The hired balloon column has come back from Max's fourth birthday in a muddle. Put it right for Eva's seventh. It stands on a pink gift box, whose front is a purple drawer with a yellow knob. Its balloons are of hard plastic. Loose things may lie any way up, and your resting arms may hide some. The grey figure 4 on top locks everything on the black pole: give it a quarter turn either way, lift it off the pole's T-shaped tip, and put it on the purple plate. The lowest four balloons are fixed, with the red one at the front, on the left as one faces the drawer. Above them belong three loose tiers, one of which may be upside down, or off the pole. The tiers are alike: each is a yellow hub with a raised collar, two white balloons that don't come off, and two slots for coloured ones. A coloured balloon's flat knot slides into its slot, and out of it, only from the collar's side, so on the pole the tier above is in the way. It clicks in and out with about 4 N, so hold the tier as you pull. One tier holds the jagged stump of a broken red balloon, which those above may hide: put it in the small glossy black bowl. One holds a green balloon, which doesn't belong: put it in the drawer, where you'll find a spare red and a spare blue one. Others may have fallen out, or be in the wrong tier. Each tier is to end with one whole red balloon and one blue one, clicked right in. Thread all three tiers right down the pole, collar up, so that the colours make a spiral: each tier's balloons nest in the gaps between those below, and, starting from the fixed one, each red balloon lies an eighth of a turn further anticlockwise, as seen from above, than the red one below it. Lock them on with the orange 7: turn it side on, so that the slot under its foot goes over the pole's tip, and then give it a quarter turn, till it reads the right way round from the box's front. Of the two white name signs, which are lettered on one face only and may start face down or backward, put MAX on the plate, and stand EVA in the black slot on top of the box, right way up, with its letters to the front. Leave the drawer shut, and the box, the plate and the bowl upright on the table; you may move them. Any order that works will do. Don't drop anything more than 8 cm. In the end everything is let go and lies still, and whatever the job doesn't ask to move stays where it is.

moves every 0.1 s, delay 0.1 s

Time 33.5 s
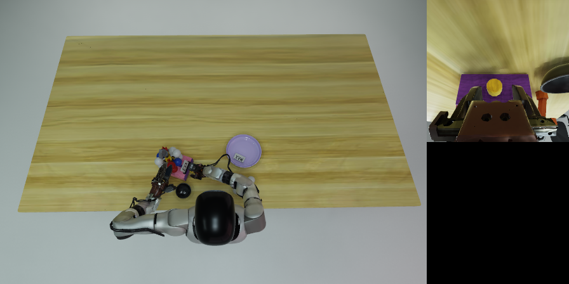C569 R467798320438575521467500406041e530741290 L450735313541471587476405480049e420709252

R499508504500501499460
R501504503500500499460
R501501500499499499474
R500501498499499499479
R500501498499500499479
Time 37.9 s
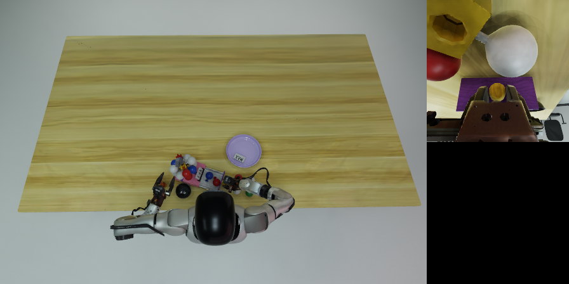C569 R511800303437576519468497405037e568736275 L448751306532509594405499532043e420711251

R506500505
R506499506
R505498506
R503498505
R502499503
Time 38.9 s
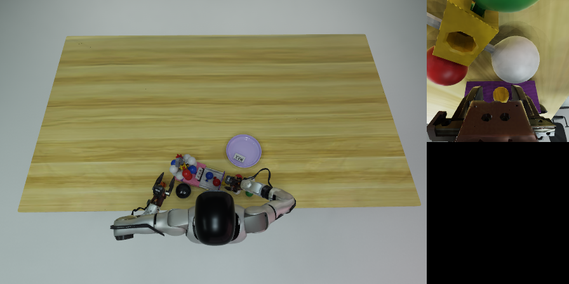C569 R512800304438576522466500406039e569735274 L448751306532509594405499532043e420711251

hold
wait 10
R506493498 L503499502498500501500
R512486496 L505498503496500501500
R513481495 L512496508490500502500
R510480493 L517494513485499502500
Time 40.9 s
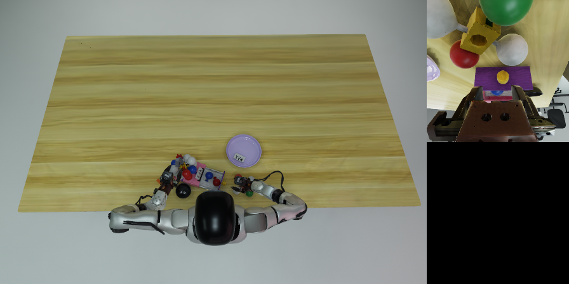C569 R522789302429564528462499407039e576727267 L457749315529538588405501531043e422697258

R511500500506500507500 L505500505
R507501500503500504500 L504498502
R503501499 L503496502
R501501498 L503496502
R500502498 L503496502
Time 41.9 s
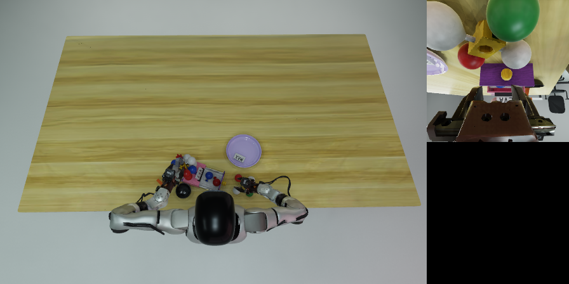C569 R525789302425558532462502408039e576728264 L458749316530539587405502531043e421698258

hold
L501502505
L502504509
L503506513
L503508514
L503507514
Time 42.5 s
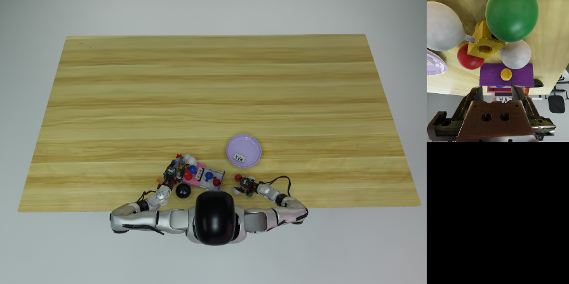C569 R525789302425558532462502408039e576728264 L460750320530538588405503531043e420702257

L501507513
L500505508499500501460
L499503504499500500460
L500501501500501500472
L501501500500501500474
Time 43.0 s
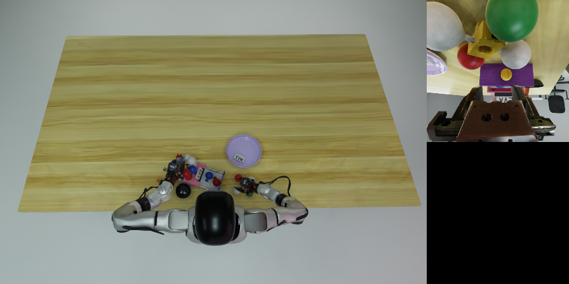C569 R525789302425558532462502408039e576728264 L461751323530538587405503531027e420707258

L501501500500501500474
L500501500500500500474
hold
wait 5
L500502499497500502490
L500502500495500503490
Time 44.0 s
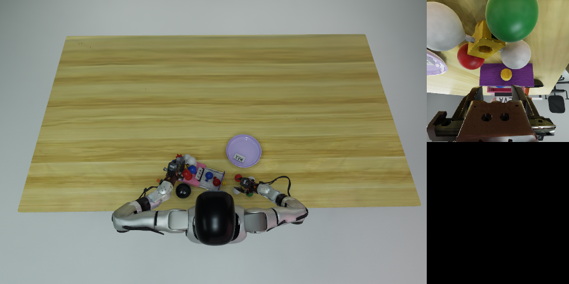C569 R525789302425558532462502408039e576728264 L461751323530538587405502531027e420707258

L501502500493500504490
L501502500492500504490
L500502499492500503490
L500502499493501503490
L501502499495507502490
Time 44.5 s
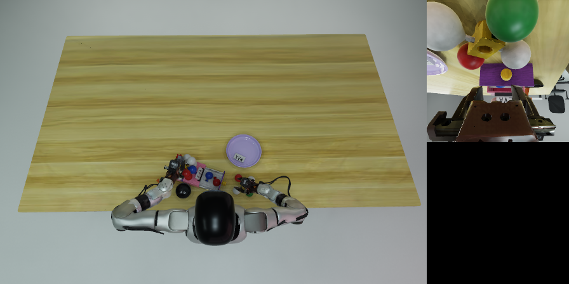C569 R525789302425558532462502408039e576728264 L461752323528548583405499532027e420704259

L501502498497513501490
L502502498498520500490
L502501498499524500490
L502501498499527501490
L502501497500529501490
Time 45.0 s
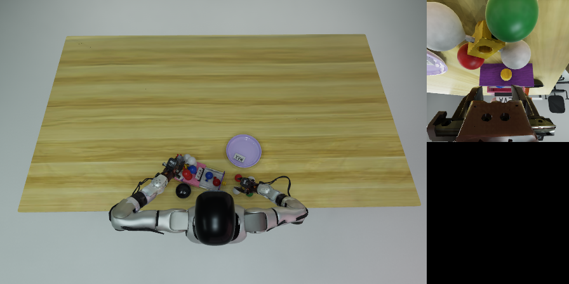C569 R525789302425558532462502408039e576728264 L461752323549550571418499557027e421701259

L502501497500529501490
L501501497499529500490
L501501496499529501490
L500501495499529501490
L500501495499525501490
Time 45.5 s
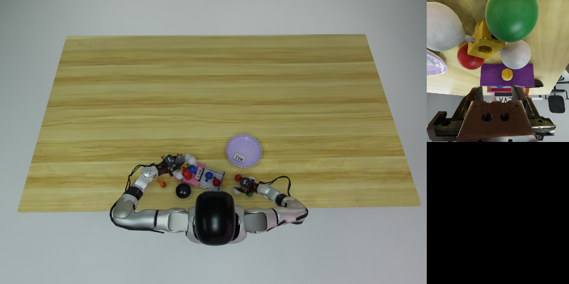C569 R525789302425558532462502408039e576728264 L462752323573550548446499584027e420707261

L500501496499520501490
L500500497499511501490
L500500498500505500490
hold
hold
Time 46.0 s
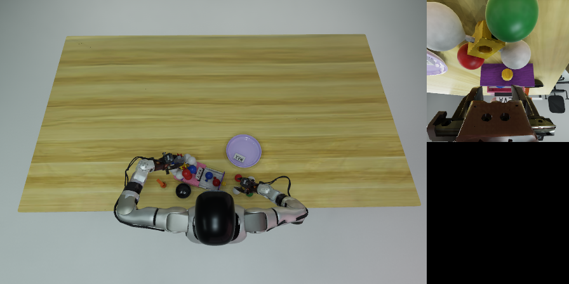C569 R525789302425558532462502408039e576728264 L462752322581550531464499593027e420712265

hold
hold
L500500499499501500517
L500500499499501500517
L500500499500501500514
L499496504
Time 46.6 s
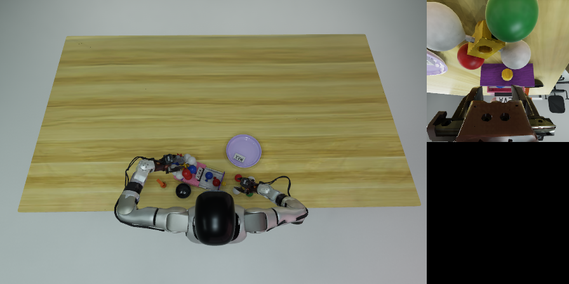C569 R525789302425558532462502408039e576728264 L463753321581551528467502594042e420713265

L499495505503499500500
L499496504
L499497504
R496495501501497500500 L493494500
R492490503502494500500 L487490497501499500500
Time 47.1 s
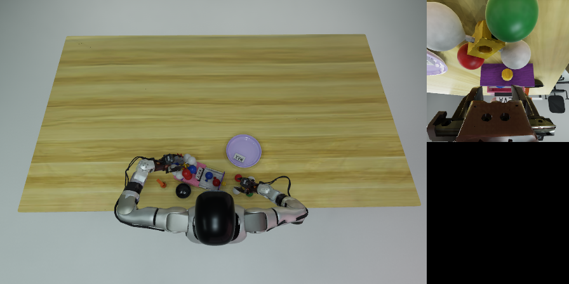C569 R524789302425558532462502407039e576728265 L462752321581551529466500594042e420712264

R480479508504488500500 L481486493
R472471512504484500500 L479484491501499499500
R460461517504481500500 L480477492503500498500
R453456519502479500500 L482471492505501496500
R446453519500479500500 L488473495506502496500
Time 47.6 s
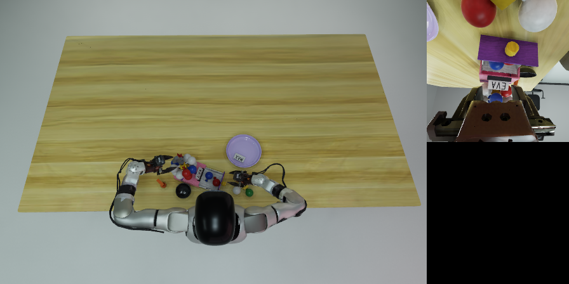C569 R510775309418556515487508401039e572725275 L453745318581549531465498594042e420706261

R445453518499480498500 L492478497506502496500
R444455517498482496500 L497487499504501498500
R445455517497483495500 L498494500
R445458517497484494500
R444459518497485493500
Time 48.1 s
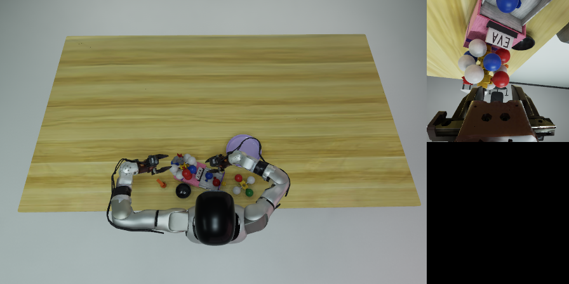C569 R483755316420559487521507402039e556720294 L451739318583545533466494594042e420703260

R450468517497488493500
R458475516497492494500
R472487513498496496500
R480493510500498498500
R491496508
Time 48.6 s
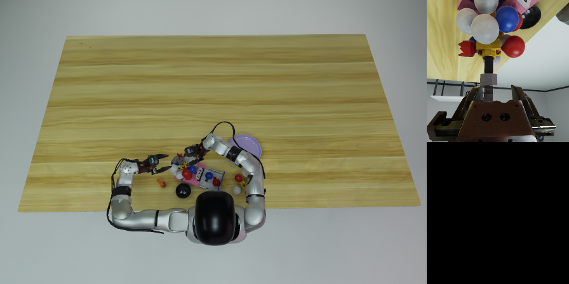C569 R466747320428564471537499407039e533713303 L451739318583545533466494594042e420703260

R496495506
R499494504
R498493502
R497493501
R498495501
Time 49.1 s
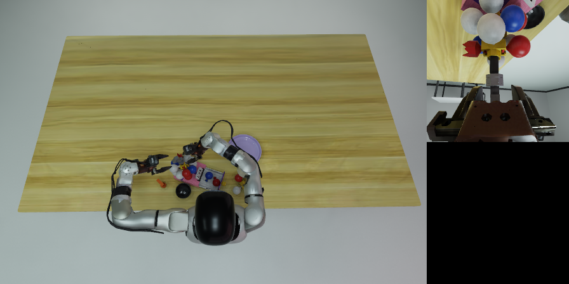C569 R465747321429564472536500407039e530713303 L451739317583545533466494594042e420703260

R498496501
R499498501
hold
hold
hold
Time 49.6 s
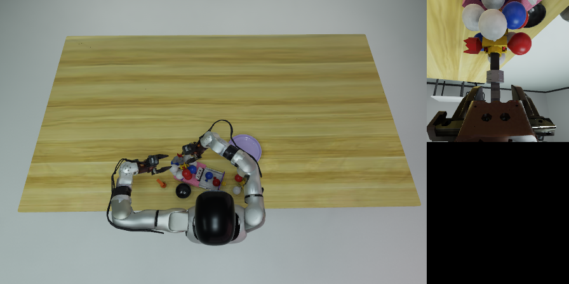C569 R464746321428564472537500407039e529712303 L451739317583545533466494594042e420703260

R497502500502501496507
R495505499503501492507
R493509499504502490500
R493513500504502491500
R492514500502502494500
R491514499501502497500
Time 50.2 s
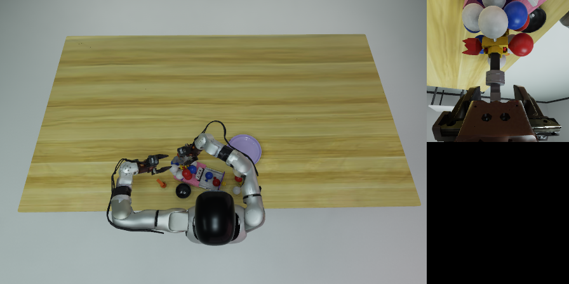C569 R460748320435571474537501407045e525711303 L451739318583545533466494594042e420703260

R495510500501502498460
R499506501500501499460
R502504502500501499469
R502504501500500499475
R502504500500500499475
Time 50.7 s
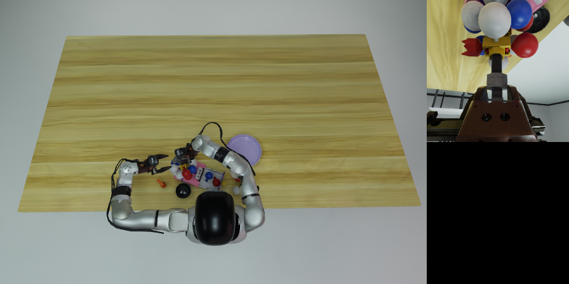C569 R458750320435572476536501407025e522712302 L451739318583545533466494594042e420703260

R502504501500501498475
R502504500
R502504501
R502504501
R502504501
R501503500
R501503500
R501503501
R501503500
R501503500
R501503500
R501503501
R501503500
R501503500
R501503500
R501503501498501502490
R501502500497500505490
R502502500495500507490
R502503500495501507490
R501503500496503505490
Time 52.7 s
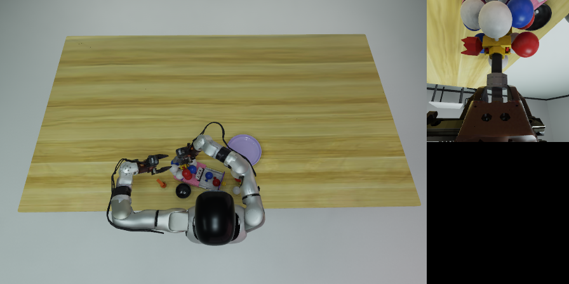C569 R458750320430566473537501407025e524713302 L451739318583545533466494594042e420703260

R501503500497506503490
R500503501498514502490
R499503501498521501490
R499502501499526500490
R499502500499528499490
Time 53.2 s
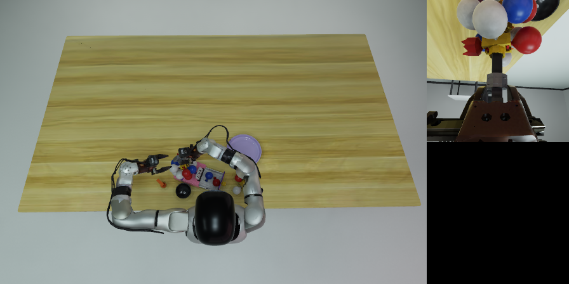C569 R458750321423562487517501401025e530717303 L451739318583545533466494594042e420703260

R499502500499527499490
R500502500498526499490
R501502500498524499490
R502503500498524499490
R502503500498519499490
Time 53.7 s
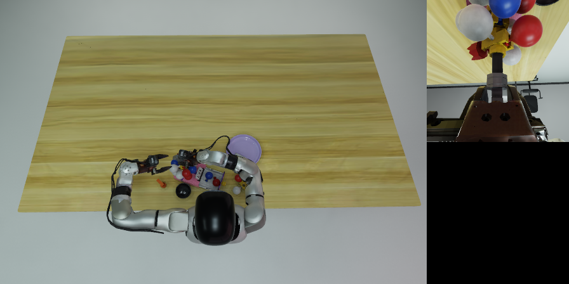C569 R458750321423562515481500402025e533722302 L451739318583545533466494594042e420703260

R503503500498515499490
R502503499499508499490
R502503499499504499490
R502503498
R502503498
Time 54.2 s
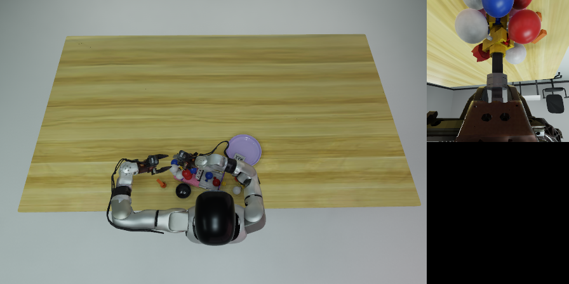C569 R458750322427562527465500406025e531726300 L451739318583545533466494594042e420703260

R501503498
R501503498
R501503498
R501503498
R501503498
R501503498
R501503498
R501502498
R501502497
R501497497
R501491497
R501486498
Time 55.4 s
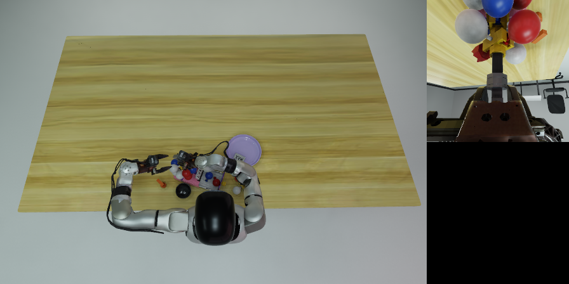C569 R458750321428564527465501406025e531726300 L451739318583545533466494594042e420703260

R500481498
R501477501498502503490
R502473505499504505490
R512477517497511510490
R523482528497518513490
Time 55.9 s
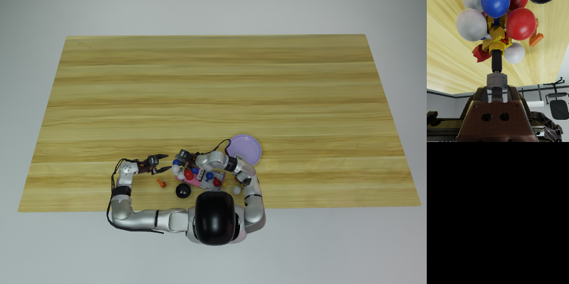C569 R461745323430565530459498409025e533726299 L451739318583545533466494594042e420703260

R541502534494524513490
R549508539495528514490
R557516540497530512490
R558518539499530510490
R562522536501529506490
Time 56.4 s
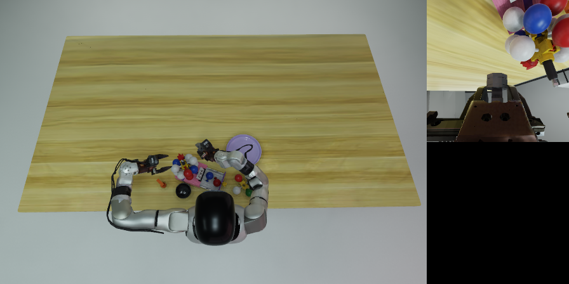C569 R483755337438561549429483432025e546735293 L451739318583545533466494594042e420703260

R563524534502528504490
R565527529503525501490
R566529526503524500490
R569532522504523497490
R569533519504522495490
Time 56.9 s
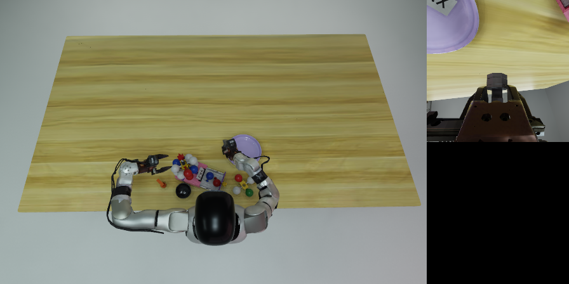C569 R514772346464563568407483466025e557741281 L451739318583545533466494594042e420703260

R569535515504519492490
R569536512504517491490
R557534508504513492490
R544531505503510493490
R524526504503505496490
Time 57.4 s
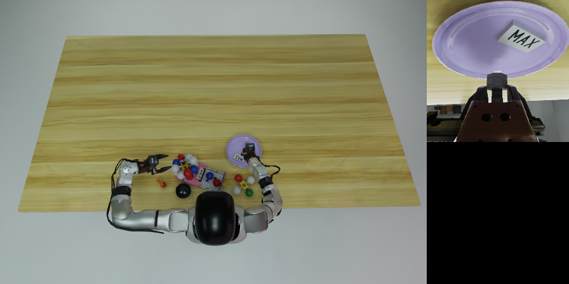C569 R542791349491566575400496492025e559744275 L451739318583545533466494594042e420703260

R511524503503502498490
R503517503
R501511504
R500503505503499500517
R499499505502499500517
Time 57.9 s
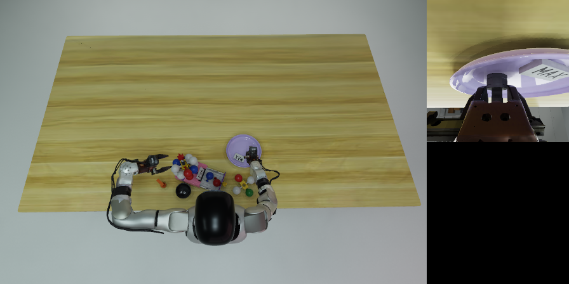C569 R547801349496565575400499496026e555746276 L451739318583545533466494594042e420703260

R499497503502499501514
R497496503
R497495503
R498496503
R498497502
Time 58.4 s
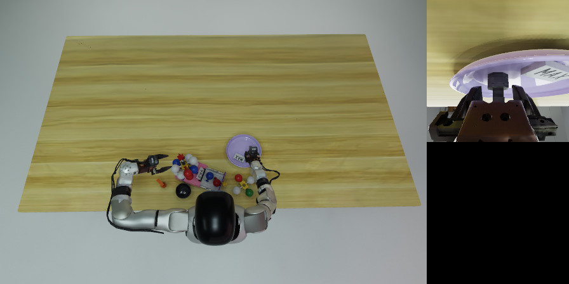C569 R547801349496565576400499496041e554746277 L451739318583545533466494594042e420703260

R498498502
R499498501
hold
hold
hold
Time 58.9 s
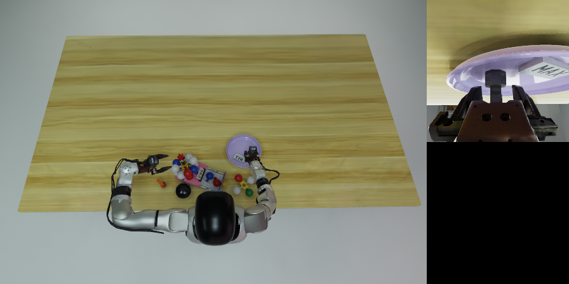C569 R546801350495564577400498495041e555746276 L451739318583545533466494594042e420703260

hold
R502496495 L496503498500501499500
R502492490 L492505496501501498500
R501486484 L488507495502501497500
R499482481 L487507495502501496500
R490479481500498502500 L491505497501501497500
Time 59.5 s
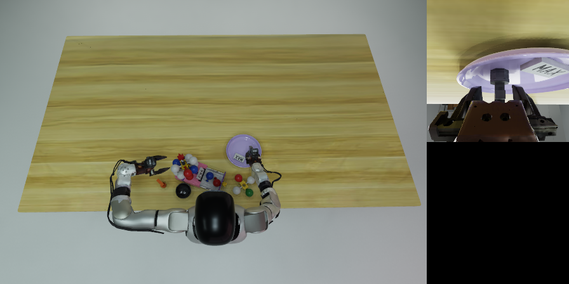C569 R548797344496564577400500495041e559746271 L447741316585542532467494594042e420705260

R481477482500495504500 L495502498
R462471482501489507500
R448466480501484508500
R433462480501479509500
R427462478501476508500
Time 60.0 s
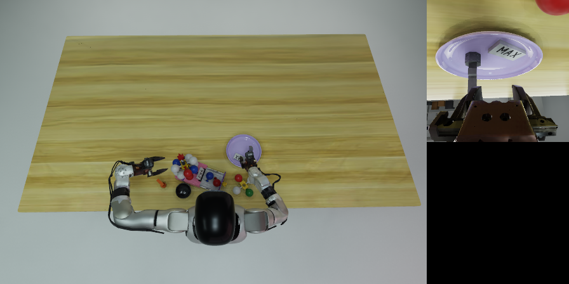C569 R535786338481562576402493481041e564744266 L446741316585541532468494594042e420707260

R425462476501474506500
R426462474502473505500
R425464470502471503500
R426466468502470501500
R427469466503467498500
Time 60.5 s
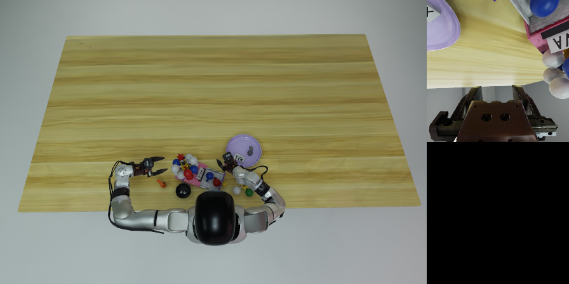C569 R502768330447555565418488443041e560743274 L446741316585541532468494594042e420707260

R428472464504465496500
R434481467505467493500
R439490472505468491500
R456503485504478492500
R470510497503488494500
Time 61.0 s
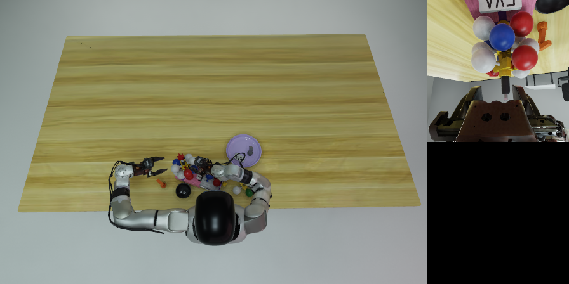C569 R469756318424555534460501408041e546737291 L446741316585541532468494594042e420707260

R485509501501496497500
R493502502
R498499501
R498498502
R498498501
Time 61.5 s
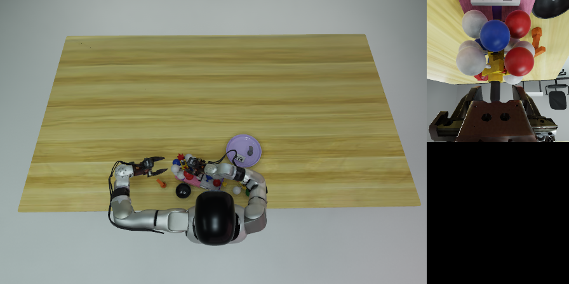C569 R466759318425558532463502407041e541736294 L446741316585541532468494594042e420707260

R498498502
R499498501
R499498501
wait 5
R493505503500499501500
R487510505501498502500
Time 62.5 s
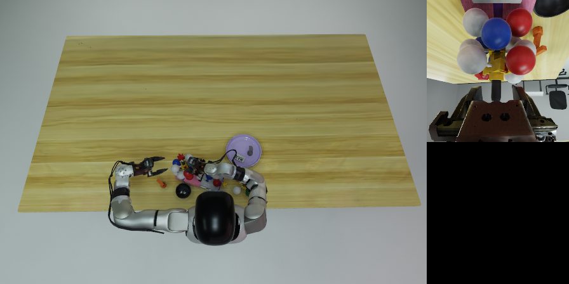C569 R465758319424557532463502407041e540736294 L446741316586541532468494594042e420707260

R484514507
R485514507
R491510505501500499460
R497506503500500499460
R500503500500499499473
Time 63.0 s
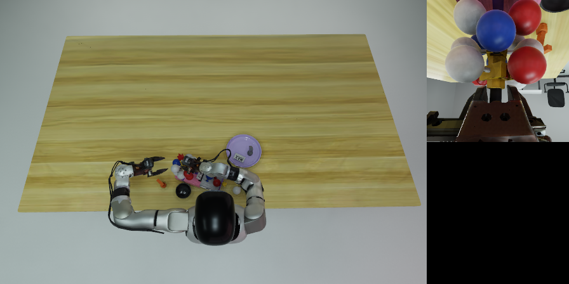C569 R459762321423555531464503407024e536736294 L446741316586541532468494594042e420707260

R500502500500499499479
R500502499500500499479
R501502500500500500479
R501502500
R500502499
R501502499
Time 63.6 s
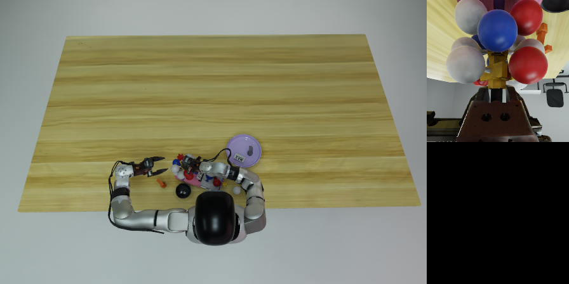C569 R459762321423555530465503406022e536736295 L446741316586541532468494594042e420707260

R501502500
R500502499
R500502499
R501502500
R501502500
R500502499
R501493499
R501483500
R500472499
R500465499
R500463500
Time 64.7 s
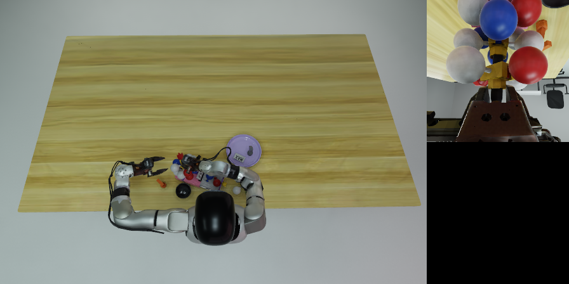C569 R459757321423556531465504406022e535734296 L446741316586541532468494594042e420707260

R500463500
R500464500
R500465500
R502470500
R503474501
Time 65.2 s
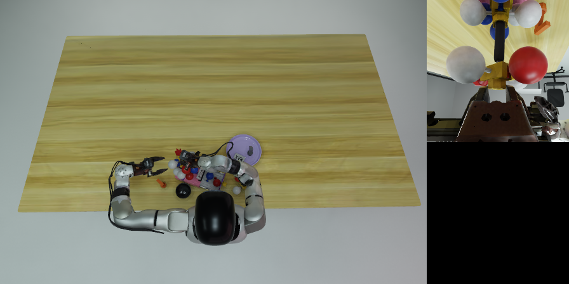C569 R460743322424556531464504407022e534727300 L446741316586541532468494594042e420707260

R508475505
R514472511
R518474514
R517476511499500501490
R527487507499503501490
